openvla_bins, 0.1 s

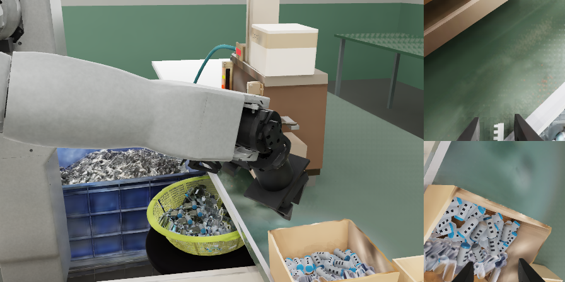R 137 116 737, 37 65 67, 59 -72 37, 32. L 13 80 1238, 79 60 -9, -45 48 -76, 25. Camera 527, 0 -93 -35

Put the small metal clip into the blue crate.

128 128 128 128 128 128 93 128 128 129 128 128 128 49
